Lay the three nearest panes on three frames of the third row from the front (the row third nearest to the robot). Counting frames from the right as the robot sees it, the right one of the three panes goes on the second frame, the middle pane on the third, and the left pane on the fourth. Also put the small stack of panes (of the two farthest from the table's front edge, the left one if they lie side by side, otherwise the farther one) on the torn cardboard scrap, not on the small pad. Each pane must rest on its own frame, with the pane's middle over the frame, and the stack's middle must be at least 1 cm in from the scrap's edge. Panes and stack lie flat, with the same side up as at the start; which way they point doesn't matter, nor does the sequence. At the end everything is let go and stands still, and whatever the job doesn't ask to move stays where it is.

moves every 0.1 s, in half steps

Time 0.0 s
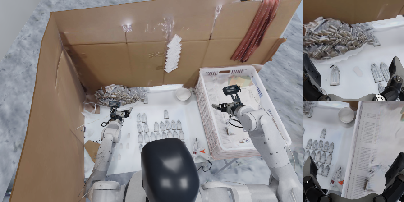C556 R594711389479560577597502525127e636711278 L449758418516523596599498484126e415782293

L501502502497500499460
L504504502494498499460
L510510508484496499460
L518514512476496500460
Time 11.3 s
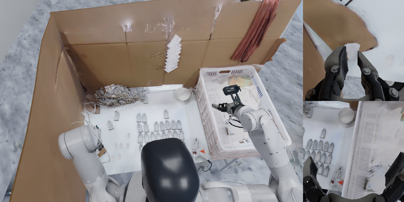C556 R594711389479560577597502525127e636711278 L406796353487599504598512516016e428664316

L498514501
L500520500
L500522500
L500520500
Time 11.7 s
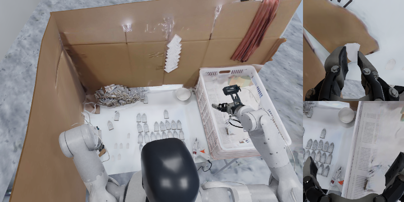C556 R594711389479560577597502525127e636711278 L406800353487599504598512516016e427665318

L500520500
L500514500
L500510500
L499504503500500500514
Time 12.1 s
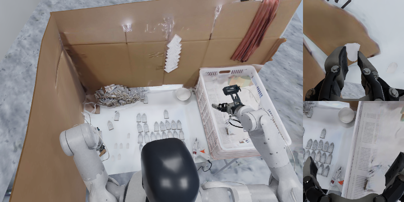C556 R594711389479560577597502525127e636711278 L406802353487599504598512516017e426667320

L498502501500500500510
L500502500500500500507
hold
hold
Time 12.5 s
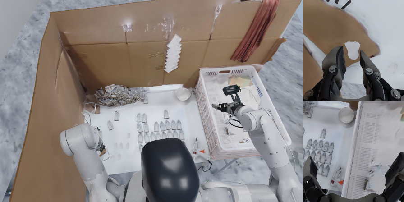C556 R594711389479560577597502525127e636711278 L406802353487599504598512516025e426667320

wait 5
L500490500
L501480502501498497500
L520460491498496494500
L540446480499494491500
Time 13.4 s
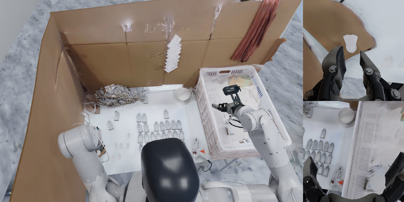C556 R594711389479560577597502525127e636711278 L409797351490599502598510518025e427664316

L572464467498496489507
L593488456497494488507
L591508452497496488500
L578518461499498491500
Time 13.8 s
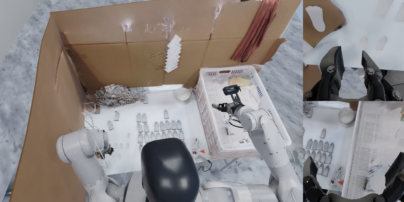C556 R594711389479560577597502525127e636711278 L426795344498600501597502523031e429660311

L550518473498498494500
L526514482
L510508493
L504502495
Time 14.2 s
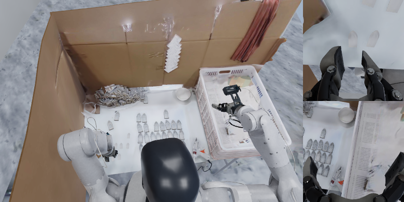C556 R594711389479560577597502525127e636711278 L431798341500600500597500523031e429661313

hold
hold
L500506500
L500512500499502498500
L501512502
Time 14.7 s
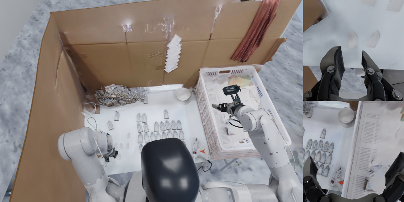C556 R594711389479560577597502525127e636711278 L431799340500600499597500523031e429661314

L499512506500502500500
L499514506
L499512503
L501512502500504500500
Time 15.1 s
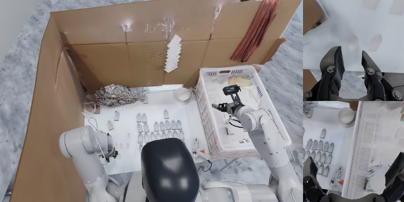C556 R594711389479560577597502525127e636711278 L431802341500600499598500522032e429663316

L502514503
L501512502
L499510503
L501510504
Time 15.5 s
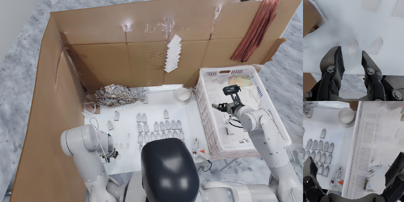C556 R594711389479560577597502525127e636711278 L431804341499600499598501520032e428665318

L502508503
L501508502
L501506502
L501506502
